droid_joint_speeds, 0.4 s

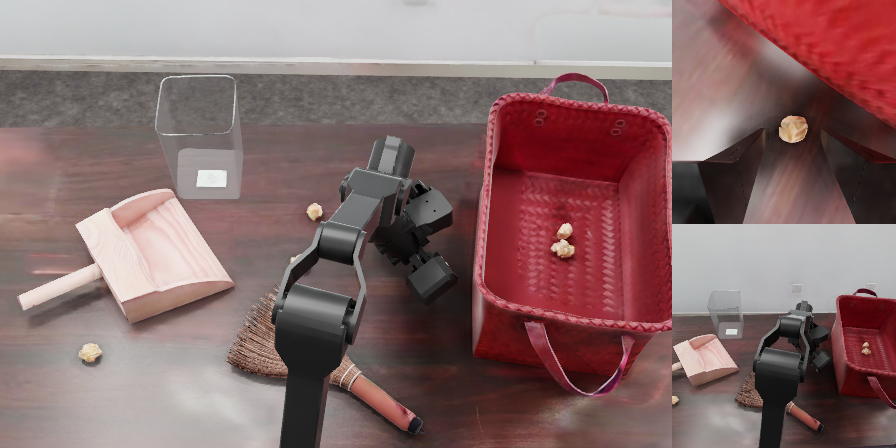R joints -35 114 79 -38 22 42, 312 -297 33, -1 -46 -89, -98 -15 9, 51. Camera -287 37 1074, 55 -18 -81, -31 -95 0

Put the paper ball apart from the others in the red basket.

[-0.04, 0.07, -0.03, 0.12, -0.01, -0.04, 0.42]
